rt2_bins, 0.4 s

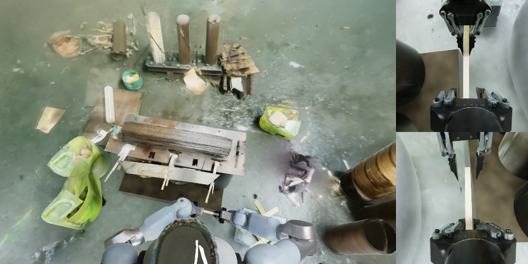R 294 -120 198, 23 46 -86, 97 -22 15, 14. L 308 -27 225, 13 -30 -94, -96 21 -20, 41. Camera 31 -25 1736, 49 1 -87, 2 -100 0

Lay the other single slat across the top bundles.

0 134 113 136 117 161 105 255 128 167 142 109 101 135 154
